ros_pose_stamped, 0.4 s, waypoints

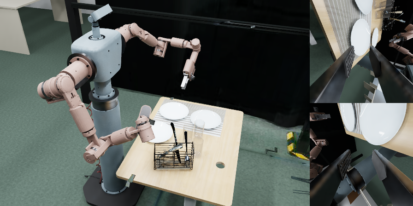R 312 -110 173, -27 75 -60, -7 -64 -77, 44. L 403 403 118, -6 -83 -55, -5 -55 83, 30. Camera 784 -1241 1123, -28 78 -56, 94 34 0
right_pose: {position: {x: 0.3121, y: -0.1102, z: 0.1730}, orientation: {x: -0.894, y: -0.027, z: 0.140, w: 0.424}}
right_gripper: {position: 0.0444}
left_pose: {position: {x: 0.4026, y: 0.4032, z: 0.1179}, orientation: {x: 0.880, y: -0.037, z: -0.013, w: 0.474}}
left_gripper: {position: 0.0297}

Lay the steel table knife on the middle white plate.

right_pose: {position: {x: 0.3139, y: -0.1146, z: 0.2135}, orientation: {x: -0.921, y: -0.051, z: 0.134, w: 0.361}}
right_gripper: {position: 0.0446}
left_pose: {position: {x: 0.4026, y: 0.4031, z: 0.1180}, orientation: {x: 0.880, y: -0.037, z: -0.013, w: 0.474}}
left_gripper: {position: 0.0305}
